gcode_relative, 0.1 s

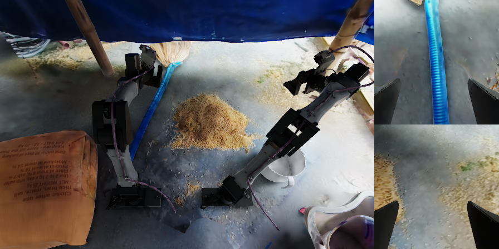R 413 -475 278, 86 42 -28, 43 -90 -1, 87. L 540 144 173, 83 -31 -47, -37 -93 -3, 85. Camera -174 -16 867, 53 -1 -85, -1 -100 1

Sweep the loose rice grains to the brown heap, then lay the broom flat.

M2
